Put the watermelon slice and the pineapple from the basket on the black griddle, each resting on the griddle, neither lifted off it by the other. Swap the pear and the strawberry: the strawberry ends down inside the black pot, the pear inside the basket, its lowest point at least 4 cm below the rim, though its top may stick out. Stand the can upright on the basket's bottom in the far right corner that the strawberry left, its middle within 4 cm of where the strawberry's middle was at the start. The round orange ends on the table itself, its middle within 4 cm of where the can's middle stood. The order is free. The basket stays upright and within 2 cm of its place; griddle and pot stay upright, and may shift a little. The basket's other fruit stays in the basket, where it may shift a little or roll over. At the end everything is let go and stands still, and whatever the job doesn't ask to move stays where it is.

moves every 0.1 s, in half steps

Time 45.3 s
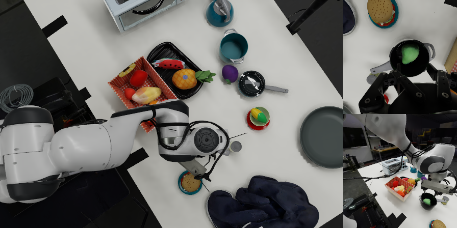C584 R525812260500600500423500564065e420689251

R496496501
R496496499
R496496499
R496496499
R496496501
R496496501
R496498501
R494498501
R494500499
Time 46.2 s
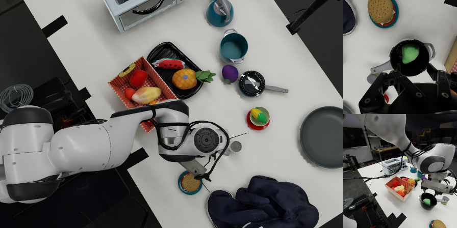C584 R525812260500600500423500564065e420689250

R494500499
R494500499
R494500499
R492526499
R488552500500502502500
R490572500500504500500
R498584500
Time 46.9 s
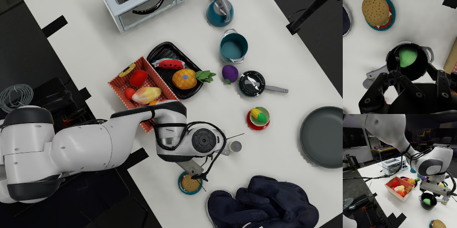C584 R522816260499600500423499564065e421689251

R506570501
R511564502
R515554503
R515550503
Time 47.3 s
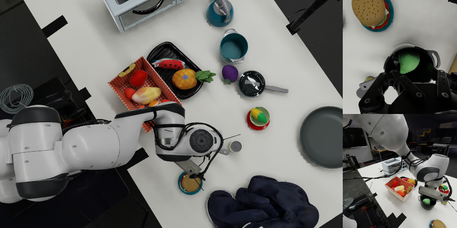C584 R521824260499600500423499564065e424692251

R514538501
R514536501
R513534502
R513534502
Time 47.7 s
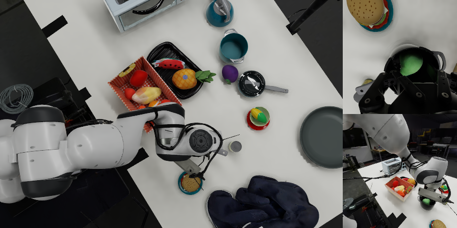C584 R521828260499600500424499564065e426693251

R513530502
R513530502
R513530504
R513532504
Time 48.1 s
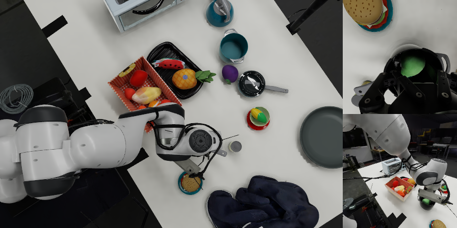C584 R521830260499600500424499565065e427694252

R514528501
R514524501
R514518501
R514516501
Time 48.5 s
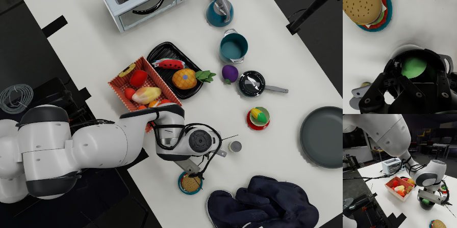C584 R521832260499600500424499565065e428695252

R515514503
R513512502
R511510502500502500460
R508508501500502500460
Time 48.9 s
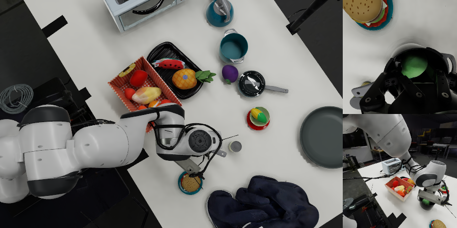C584 R522833260500600500424500565056e428695252

R506508501500502500460
R502506502500502502460
R500506500500502502460
R500506500500500502460
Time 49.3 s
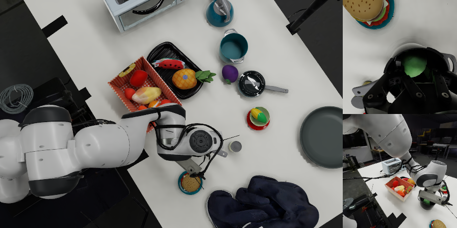C584 R523833260501600500424500565048e429696252

R498506500500500502460
R496506501
R496506501
R496506501
R496506501
R496506501
R496506501
R496506501
R496506501
R496506501
R496506501
R496506501
R496506501
R494488501
R494470499
R492448499
R490428500
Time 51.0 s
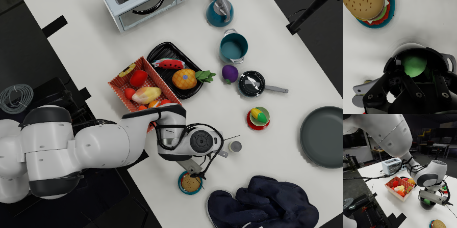C584 R523832260501600500424500565048e429696252

R486392499
R479362498
R471350499498510502490
R463348499498520502490
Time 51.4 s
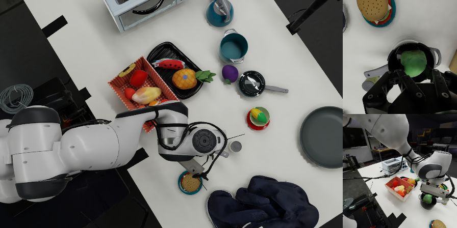C584 R524818261501600502426500567048e422690251

R447366510496534503490
R433384521496544503490
R415406536494550503490
R402422542494552503490
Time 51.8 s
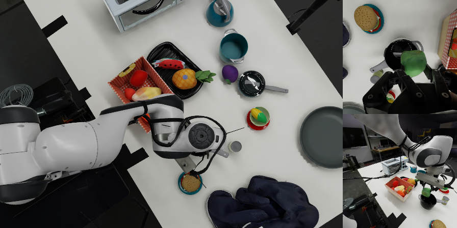C584 R520803266501600503442498581048e413684250

R415442526494538503490
R411450525494538501490
R409452525494542501490
R421460515492534501490
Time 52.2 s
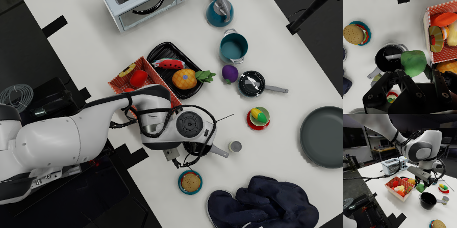C584 R512798273501600503460498592048e405681251

R413458524492536501490
R408458531494540503490
R418464521494532503490
R413466526494536501490
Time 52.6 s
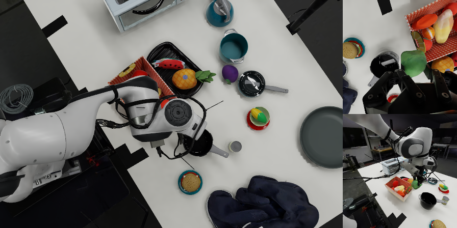C584 R505795279500600503476498597048e400679251

R408468531494542501490
R420472521494534501490
R413472526494536501490
R410472529494540501490
